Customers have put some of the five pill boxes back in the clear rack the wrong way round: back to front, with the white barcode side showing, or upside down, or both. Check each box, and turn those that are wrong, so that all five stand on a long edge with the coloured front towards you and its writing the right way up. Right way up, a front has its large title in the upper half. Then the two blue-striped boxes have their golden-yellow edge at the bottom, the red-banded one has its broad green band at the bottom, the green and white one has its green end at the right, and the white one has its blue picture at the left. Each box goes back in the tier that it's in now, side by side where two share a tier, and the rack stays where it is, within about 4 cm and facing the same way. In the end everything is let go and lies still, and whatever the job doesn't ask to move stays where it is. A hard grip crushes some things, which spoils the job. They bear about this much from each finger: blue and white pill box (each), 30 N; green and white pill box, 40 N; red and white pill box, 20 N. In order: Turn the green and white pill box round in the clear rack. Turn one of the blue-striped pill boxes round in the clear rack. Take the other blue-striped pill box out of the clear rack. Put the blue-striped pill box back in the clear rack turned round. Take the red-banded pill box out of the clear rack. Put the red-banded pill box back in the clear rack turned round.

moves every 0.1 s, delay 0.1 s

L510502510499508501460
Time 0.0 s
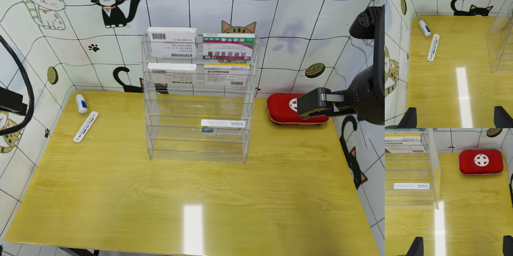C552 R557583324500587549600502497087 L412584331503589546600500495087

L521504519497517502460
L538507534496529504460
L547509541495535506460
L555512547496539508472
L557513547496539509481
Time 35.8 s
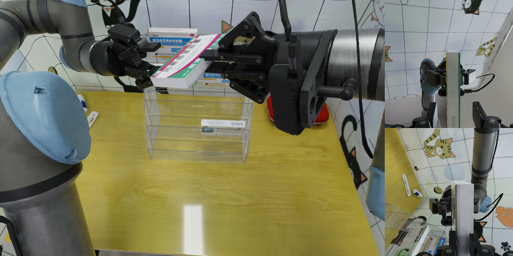C552 R504562336421534550471406518017 L485570349579466450471406519045

L505498496
L509496493
L516493489
L518492488
L518492488
L514493490
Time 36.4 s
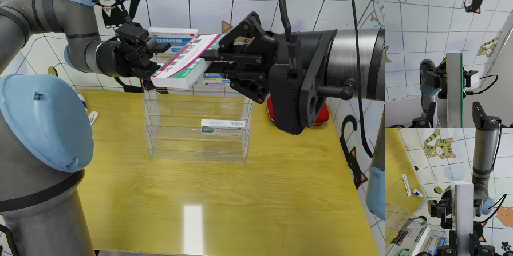C552 R504562336421534550471406518017 L491568345579466450471406518045

L508496494
L504498497
hold
hold
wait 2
L500499500500500500473
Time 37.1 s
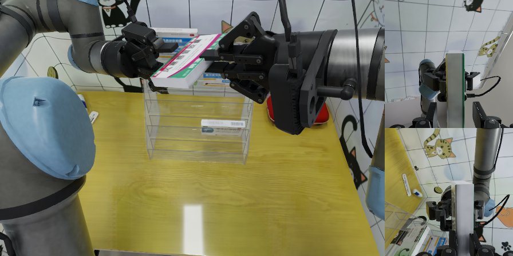C552 R504562336421534550471406518017 L493567343579466450471406518045

L500500500500500500473
L500500501500500500474
L500500501500500500489
hold
hold
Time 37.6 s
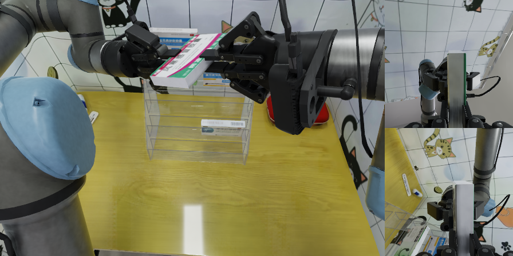C552 R504562336421534550471406518017 L493567343579466450471406518018

hold
R500500500500500500511
R500500500500500500511
R510496494500500500510
R519491488
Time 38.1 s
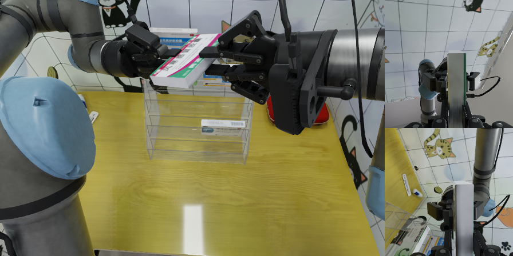C552 R504562336421535550471406519027 L493567343579466450471406518017

R532496487497503494500 L503506502513502504500
R537504491494506488500 L507511505526505507500
R550523497487510476500 L512516514543508512500
R559533499482513469500 L514516520550510514500
R566540498478512466500 L517513527555512517500
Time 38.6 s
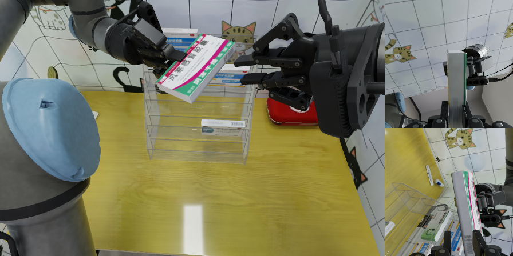C552 R521566332434554551456416532027 L496571346577495437481403485017

R567540496478511468500 L518508529554514519500
R564538494478507471500 L521502532552515522500
R561535493478506473500 L522499534551515524500
R549526493482503479500 L524497543550514527500
R538519494486502484500 L525496549549512529500
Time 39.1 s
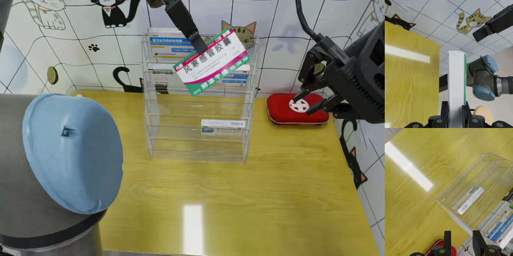C552 R550583330476592531432461562027 L505574361552569449495443418017

R519508497494501492500 L527496561547508528500
R507503499497500497500 L529499567544506527500
L528498568539503523500
L528498564535501521500
L519506546523500513500
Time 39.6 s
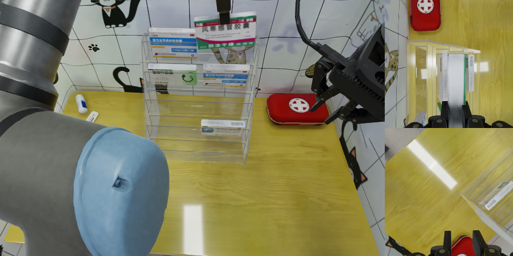C552 R557587329485596522429474566027 L517573389511599508495508400017

L513514530514500508500
L504513511504500502500
L502503504
L500497500
L499497500
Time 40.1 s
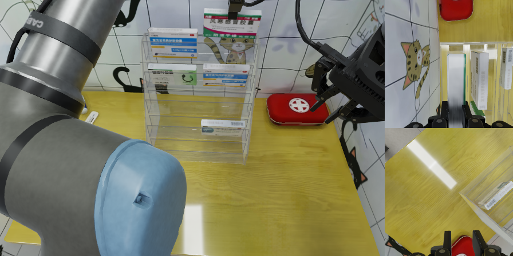C552 R557587329485596522429474566027 L522577399501597524493524403017

hold
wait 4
L499507501499500500500
L498515503497501500500
L498528507495501500500
L500534509493500501500
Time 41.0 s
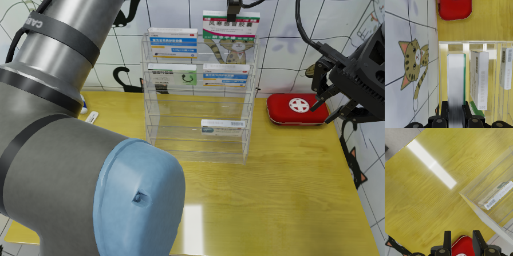C552 R557587329485596523429474566027 L521579400502597523493523403017

L501538509492500501500
L501533508492500501500
L500526505494500500500
L501521504495500500500
L500512501
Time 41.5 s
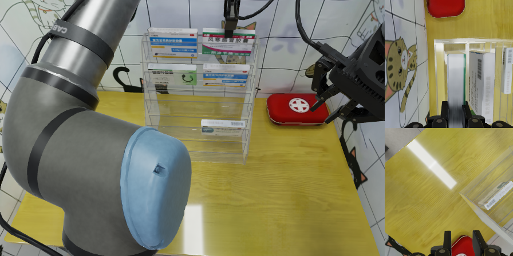C552 R557587329485596523429474566027 L521593403501599512493512401017

L500506501
L500502500
hold
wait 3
L500501500500500501511
L500501500500500501511
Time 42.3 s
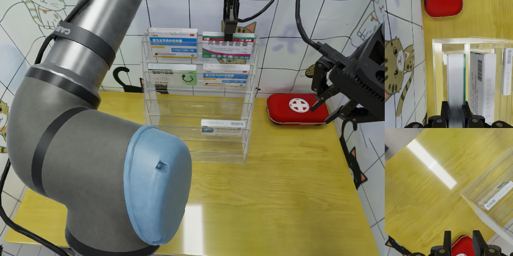C552 R557587329485596523429474566027 L521595403501599510493511401017

L500489499503500500510
L501477498506500499500
L483470486504497497500
L466472475500495496500
L447483462493492494500
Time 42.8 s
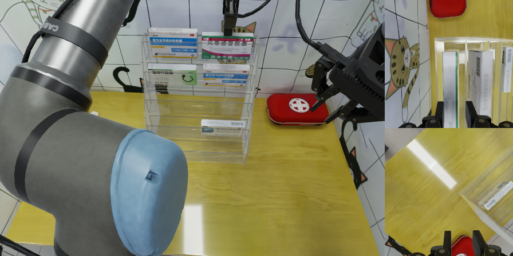C552 R557587329485596523429474566027 L518588401502599514494515401028

L442491458491491494500
L439499453489489493500
L440499452491488492500
L441500452492487491500
L441500452494486492500
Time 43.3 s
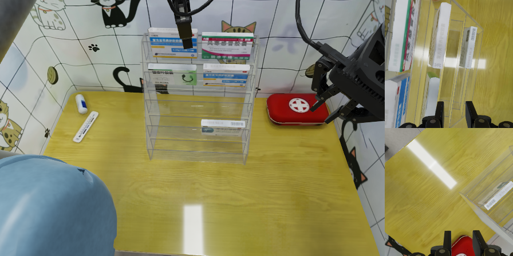C552 R557587329485596523429474566027 L493585381512599501511500401028

L441500453496485492500
L440499454498485493500
L440499455501484493500
L440499455502483495500
L440500454505481496500
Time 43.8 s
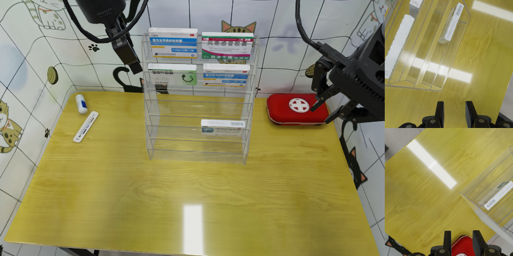C552 R557587329485596523429474566027 L465586360524597501534493406028

L440499455506480497500
L443501455507480499500
L445502456507480500500
L457504463506484501500
L467503471506487501500
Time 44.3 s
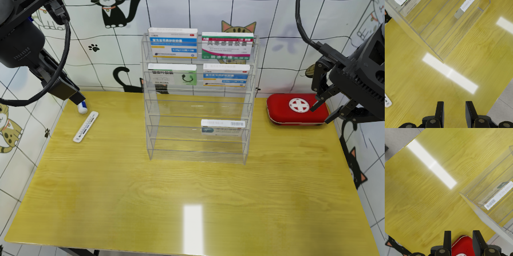C552 R557587329485596523429474566027 L439586340524596518560500420028

L484502486503494501500
L493501494502497501500
hold
hold
hold
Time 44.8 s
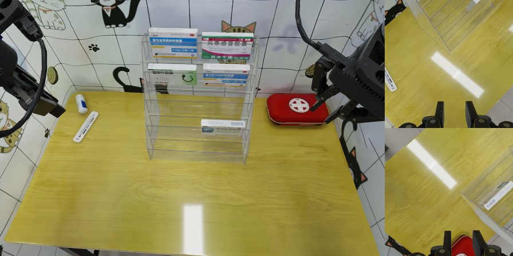C552 R557587329485596523429474566027 L433587335521595524567504426028

hold
hold
hold
hold
hold
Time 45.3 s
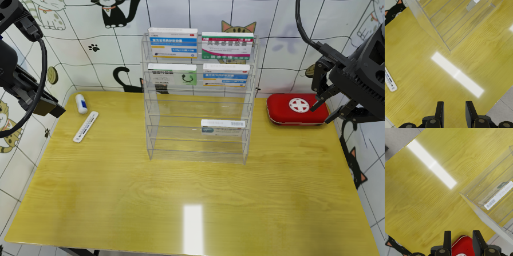C552 R557587329485596523429474566027 L433587334521595524567504426028

hold
hold
hold
hold
hold
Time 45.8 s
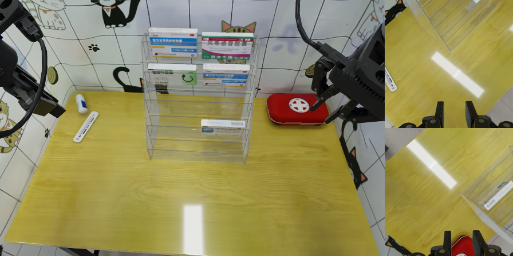C552 R557587329485596523429474566027 L433587334521595524567504426028

hold
hold
hold
hold
hold
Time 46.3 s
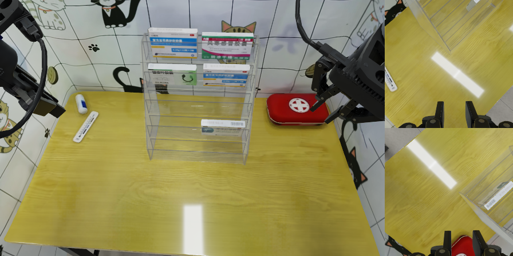C552 R557587329485596523429474566027 L433587334521595524567504426028

done
